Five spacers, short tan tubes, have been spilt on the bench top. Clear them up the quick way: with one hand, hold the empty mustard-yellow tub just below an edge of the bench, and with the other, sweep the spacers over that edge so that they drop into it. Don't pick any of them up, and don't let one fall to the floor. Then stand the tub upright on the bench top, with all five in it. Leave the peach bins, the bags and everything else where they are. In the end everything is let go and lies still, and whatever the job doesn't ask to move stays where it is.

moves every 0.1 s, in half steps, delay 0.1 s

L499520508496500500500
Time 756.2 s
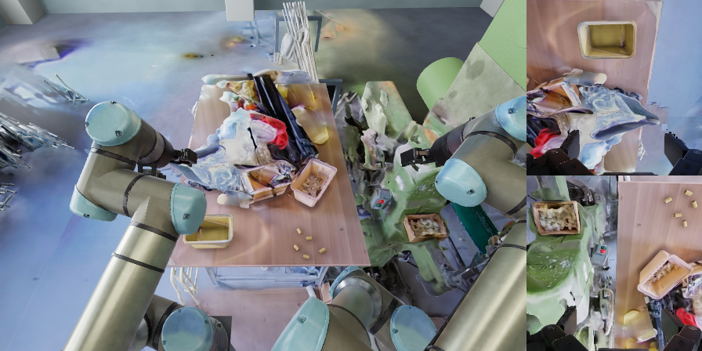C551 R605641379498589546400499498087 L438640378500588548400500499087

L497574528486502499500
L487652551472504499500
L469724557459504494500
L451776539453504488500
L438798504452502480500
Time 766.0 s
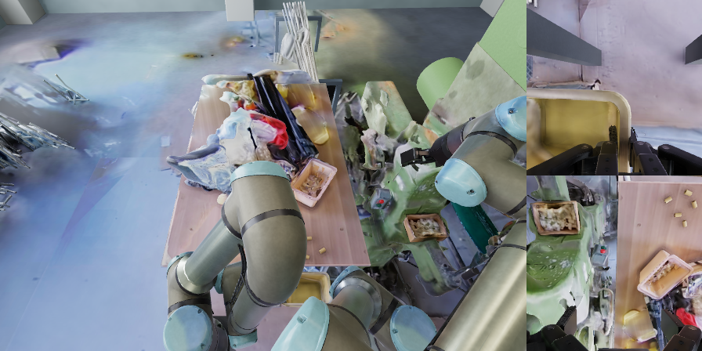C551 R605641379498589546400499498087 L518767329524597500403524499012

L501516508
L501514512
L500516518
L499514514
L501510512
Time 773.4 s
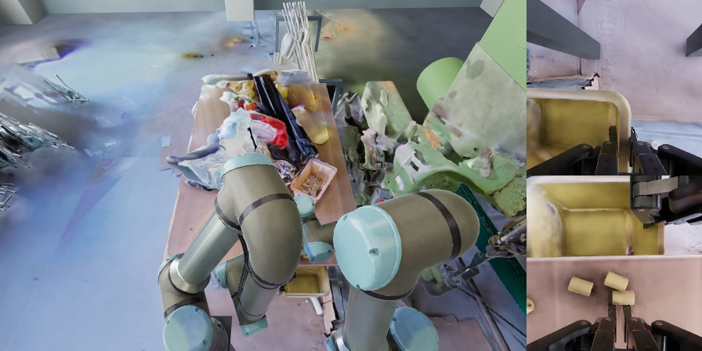C551 R530755366500600500400500501009 L517769338524597500403524499012

R501500466
R499498466
R501498468
R499498468
R501500466
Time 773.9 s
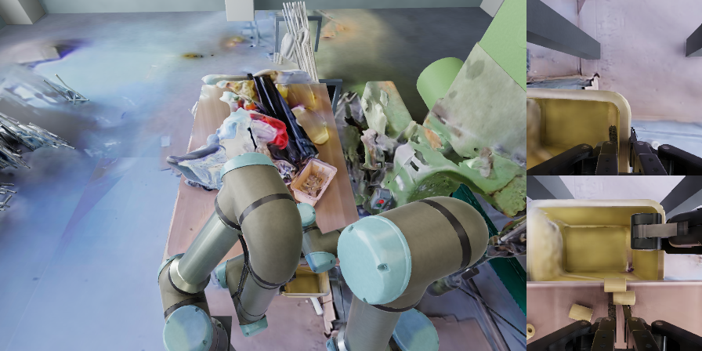C551 R530755358500600500400500501009 L517769338524597500403524499012

R499500466
R500500476
R500490482
R500480484
R508470503500502500500
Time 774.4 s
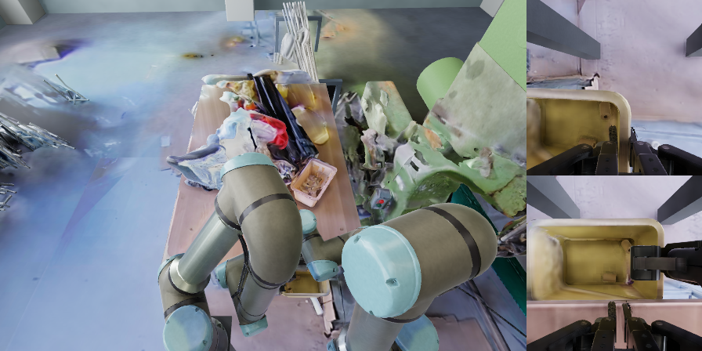C551 R530754352500600500400500501009 L517769338524597500403524499012

R517468529500506500500
R528460558500508500500
R530456565500508500500
R533452571500506500500
R533454569500506500500
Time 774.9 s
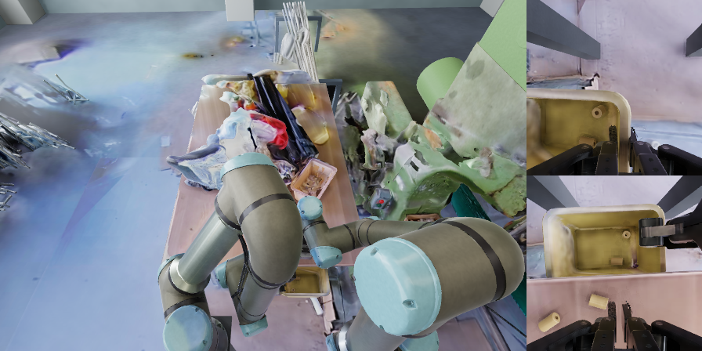C551 R534746361500600500400500505009 L517769338524597500403524499012

R533452571500508500500
R533452571500508500500
R533452571500508500500
R533454569500506500500
R528460560500508500500
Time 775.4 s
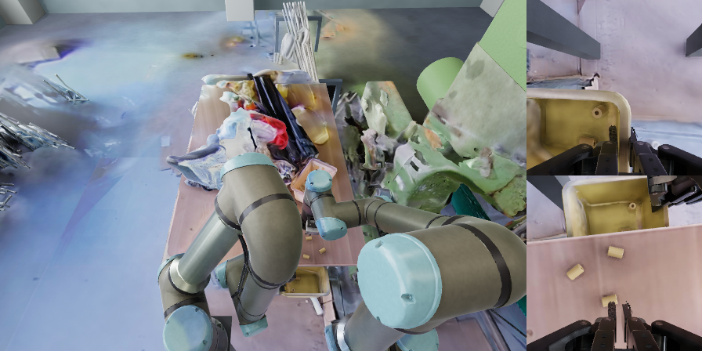C551 R542735377500600500401500511009 L517769338524597500403524499012

R523466550500508500500
R513482527
R507492511
hold
hold
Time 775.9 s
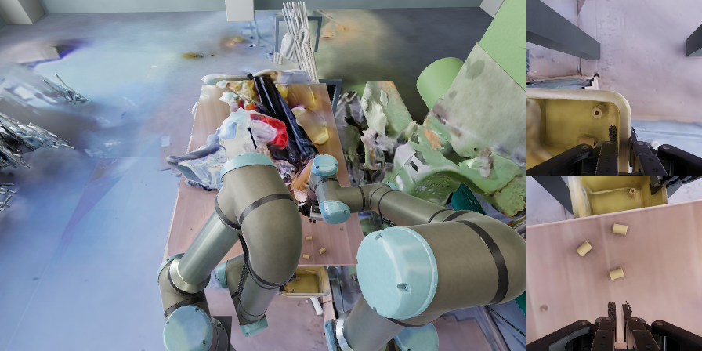C551 R545730385500600500401500515009 L517769338524597500403524499012

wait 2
R500512498
R500524500
R500534500
R500534500
R500534500
R500534500
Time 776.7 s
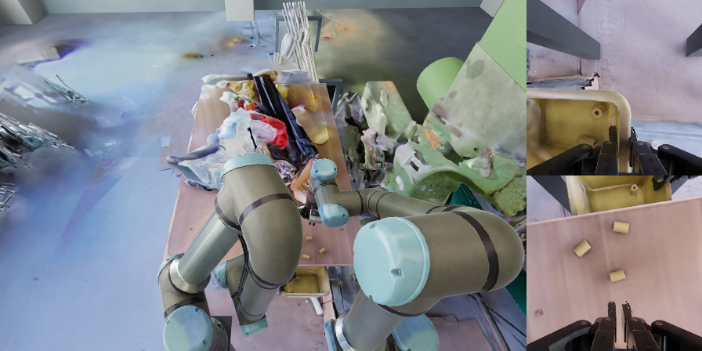C551 R545736385500600500401500515009 L517769338524597500403524499012

R500534500
R500534498
R500534500
R500534500
R500534500
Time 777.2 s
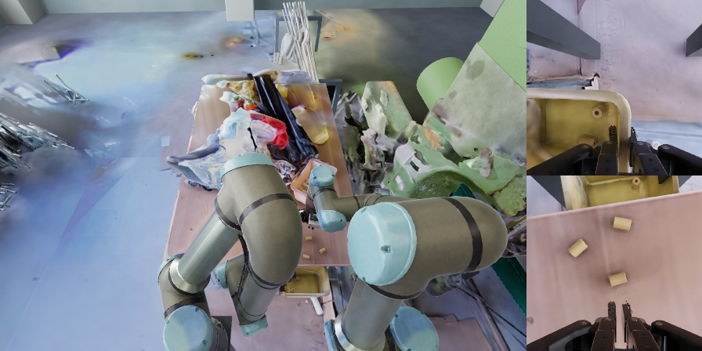C551 R545743385500600500401500515009 L517769338524597500403524499012

R500534500
R500534500
R500534500
R500534498
R500534500
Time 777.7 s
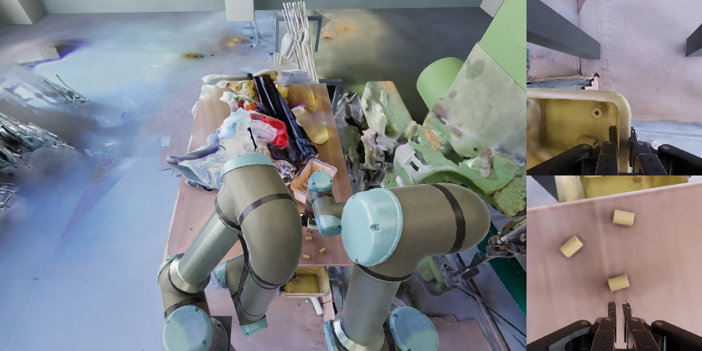C551 R545751385500600500401500515009 L517769338524597500403524499012

R500530500
R499518488
R498506474
R495500466
R493500469
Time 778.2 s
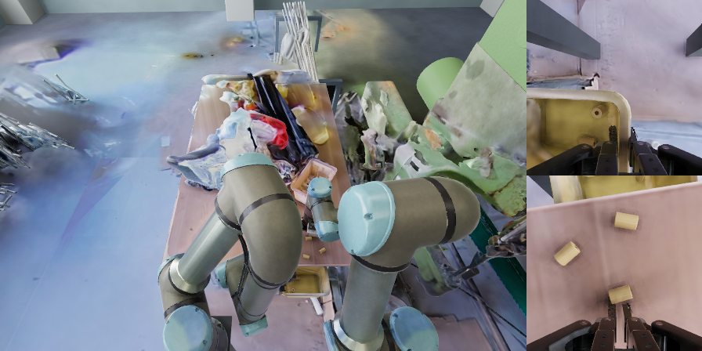C551 R545755382500600499401500515009 L517769338524597500403524499012

R493500469
R493500469
R495498468
R495500468
R495498468502498502500
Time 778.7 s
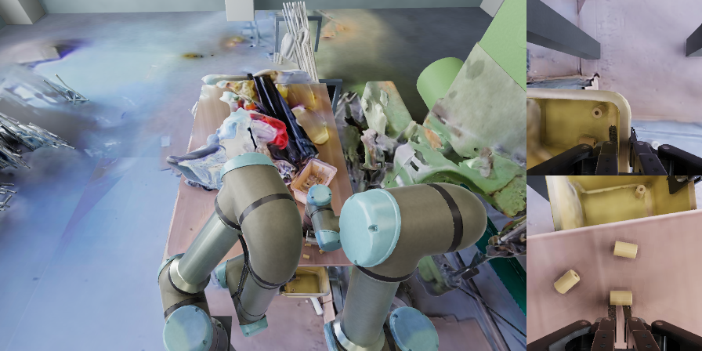C551 R544755375500600499401500515009 L517769338524597500403524499012

R493500469
R493498469500494500500
R491500469
R493500469500492500500
R493500467500490500500
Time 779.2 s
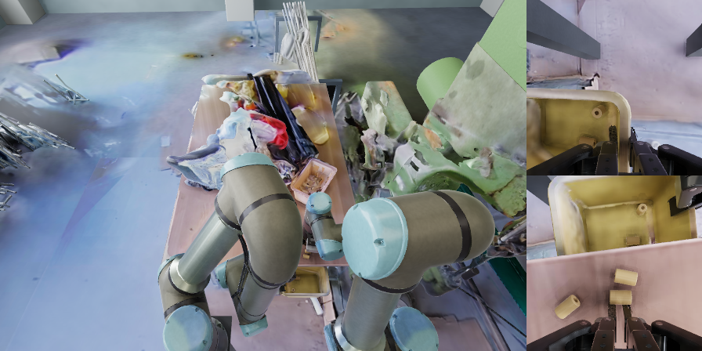C551 R543755368500600500401500512009 L517769338524597500403524499012

R493500469500486500500
R493498469500488500500
R495500468500492500500
R495498468502492500500
R495500468
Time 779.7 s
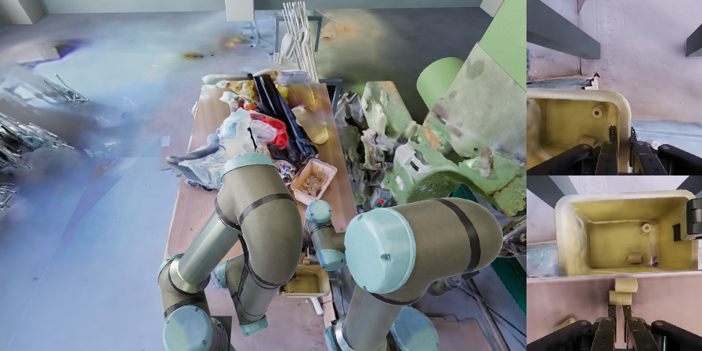C551 R541755360500600500400500504009 L517769338524597500403524499012

R497500468
R499500468
R499500470
R500490474
R498480478
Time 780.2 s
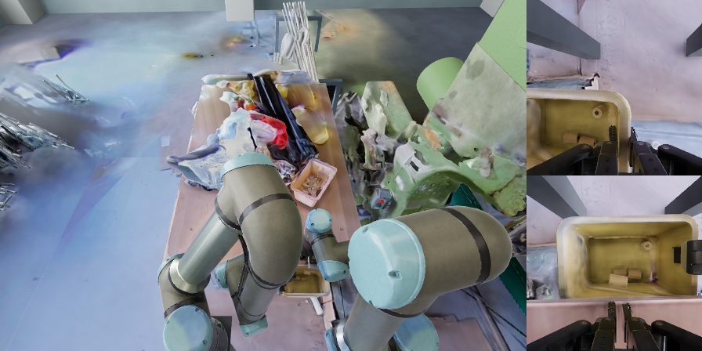C551 R541755353500600500400500502009 L517769338524597500403524499012

R510470501500510500500
R524470524500520500500
R539464547500528500500
R545460552500528502500
R547454556500528502500
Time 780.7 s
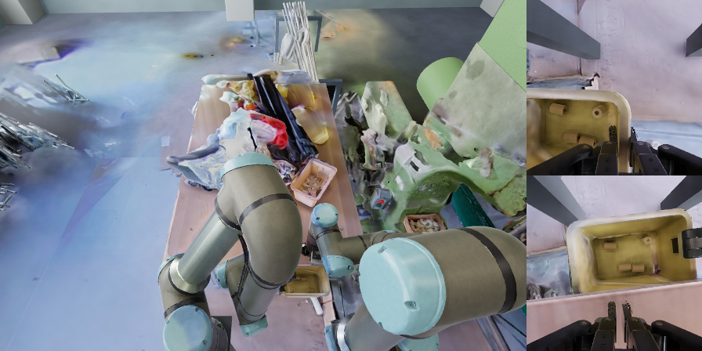C551 R546748356500600500401500514009 L517769338524597500403524499012

R547454556500528500500
R545454556500526500500
R548456558500526500500
R541462548500528500500
R534468541500528500500
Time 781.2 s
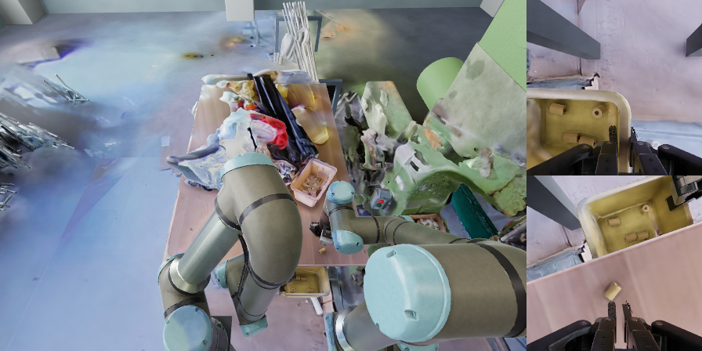C551 R556738369500600500406500535009 L517769338524597500403524499012

R518482522502518500500
R509492511502508500500
hold
hold
hold
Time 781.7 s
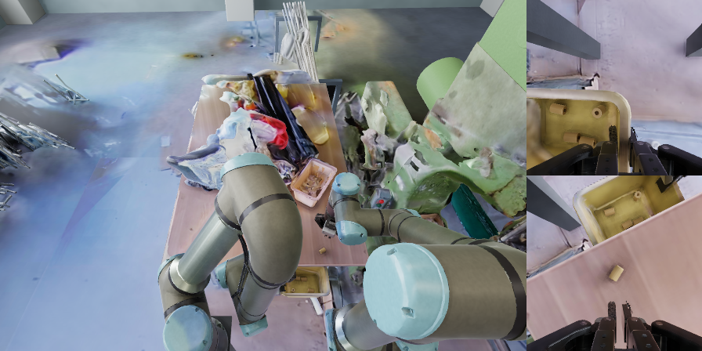C551 R560735373500600500410500544009 L517769338524597500403524499012

R498512500
R498524500
R498534500
R500534500
R500534498500498500500
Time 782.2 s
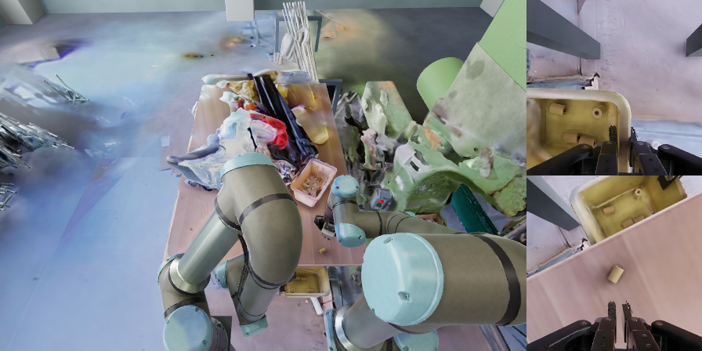C551 R560739373500600500410500544009 L517769338524597500403524499012

R500534498
R500534500
R498534500
R498534500
R498532498
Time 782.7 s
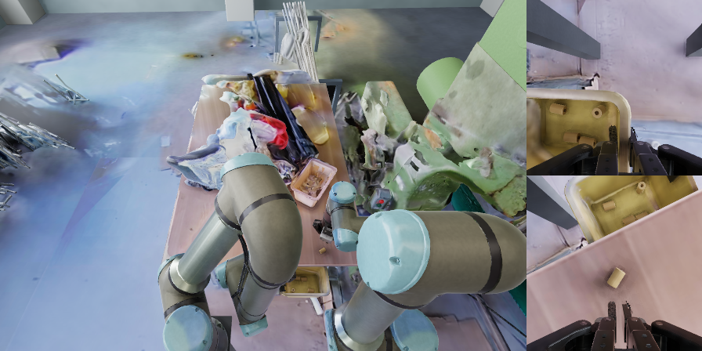C551 R559747373500600500410500544009 L517769338524597500403524499012

R500532500
R500522500
R500522500498498500500
R500524500
R500522500
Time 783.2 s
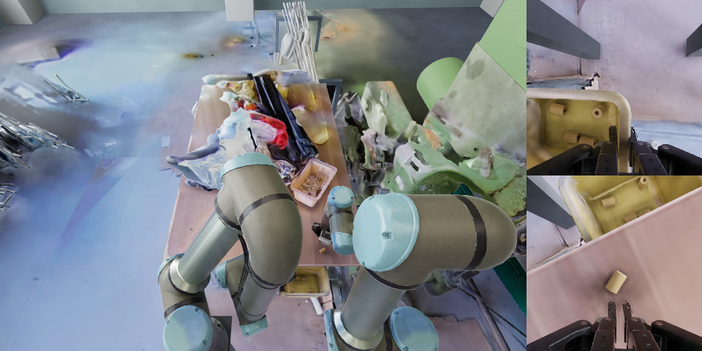C551 R559753373500600500410500543009 L517769338524597500403524499012

R495512490
R490502477
R485500469
R485498471
R485500471
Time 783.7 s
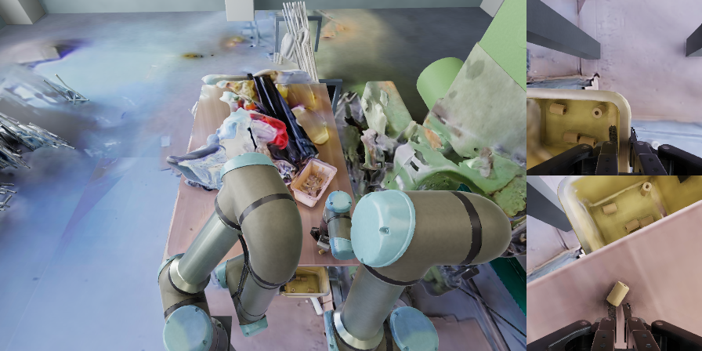C551 R558755369500600499410500543009 L517769338524597500403524499012

R485500471
R485500471
R485500471
R485500471
R485500471
